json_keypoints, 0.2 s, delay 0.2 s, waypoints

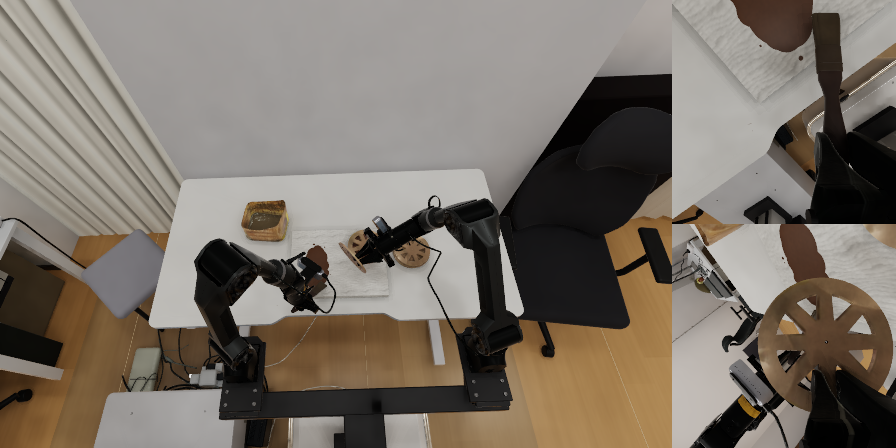R 275 -15 166, -28 84 -46, -48 -54 -69, 14. L 161 167 121, 3 -3 -100, -62 -78 0, 20. Camera -189 45 1166, 51 1 -86, -3 -100 -3
{"right": {"points": [308.1, -115.5, 221.6, 283.4, -5.3, 177.6, 266.9, -23.7, 154.0]}, "left": {"points": [157.3, 170.3, 240.4, 148.7, 151.5, 120.6, 173.3, 182.4, 120.5]}}

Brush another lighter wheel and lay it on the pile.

{"right": {"points": [308.2, -114.8, 223.0, 279.8, -8.9, 173.3, 270.3, -19.8, 159.5]}, "left": {"points": [184.9, 141.1, 240.7, 190.8, 121.3, 122.1, 205.6, 134.8, 122.3]}}
